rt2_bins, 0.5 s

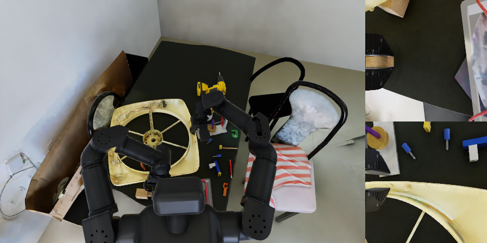R 544 -113 133, 17 1 -98, -9 100 0, 25. L 223 137 35, 3 27 -96, -99 11 0, 18. Camera -105 -22 1185, 57 -1 -82, -4 -100 -2

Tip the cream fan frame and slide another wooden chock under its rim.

0 128 128 128 128 128 128 194 127 78 196 119 120 131 255
